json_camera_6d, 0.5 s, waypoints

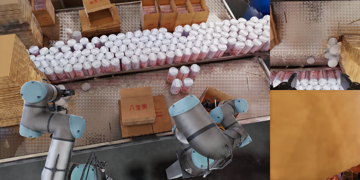R 469 128 1293, -28 15 95, -74 -67 -11, 62. L -365 23 955, -7 6 100, -99 12 -7, 87. Camera 1254, 0 -48 -88
{"right": {"position": [0.469, 0.128, 1.293], "rotation": [-0.617, 0.729, -0.298, -0.735, -0.668, -0.112], "gripper": 0.062}, "left": {"position": [-0.365, 0.023, 0.955], "rotation": [0.123, 0.991, -0.049, -0.990, 0.120, -0.075], "gripper": 0.087}}

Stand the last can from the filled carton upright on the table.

{"right": {"position": [0.469, 0.113, 1.263], "rotation": [-0.617, 0.729, -0.298, -0.735, -0.668, -0.112], "gripper": 0.022}, "left": {"position": [-0.365, 0.023, 0.955], "rotation": [0.123, 0.991, -0.049, -0.990, 0.120, -0.075], "gripper": 0.087}}
